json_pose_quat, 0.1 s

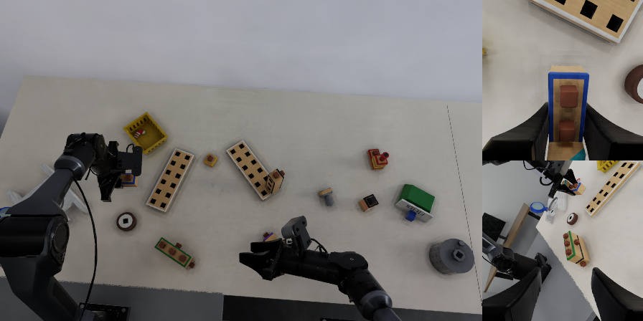R 179 -57 176, 16 91 -38, 50 -41 -76, 55. L 372 319 59, 1 0 -100, -100 -7 -1, 31. Camera 71 -36 966, 39 2 -92, 6 -100 0
{"right": {"position": [0.179, -0.057, 0.176], "rotation": [0.516, -0.811, -0.173, -0.212], "gripper": 0.055}, "left": {"position": [0.372, 0.319, 0.059], "rotation": [0.001, -0.732, 0.682, -0.003], "gripper": 0.031}}

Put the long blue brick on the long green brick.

{"right": {"position": [0.179, -0.056, 0.176], "gripper": 0.056}, "left": {"position": [0.338, 0.255, 0.087], "rotation": [0.000, -0.686, 0.727, 0.002], "gripper": 0.000}}
